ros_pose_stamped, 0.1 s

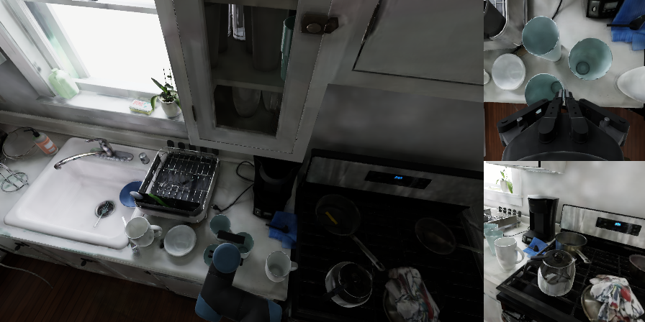R 405 117 152, 24 12 -96, 0 -99 -13, 5. Camera 148 5 1131, 59 12 -80, 20 -98 0
pose: {position: {x: 0.4049, y: 0.1170, z: 0.1519}, orientation: {x: -0.990, y: 0.009, z: -0.122, w: 0.064}}
gripper: {position: 0.0048}

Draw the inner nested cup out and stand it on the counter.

pose: {position: {x: 0.4048, y: 0.1170, z: 0.1497}, orientation: {x: -0.990, y: 0.009, z: -0.122, w: 0.064}}
gripper: {position: 0.0001}
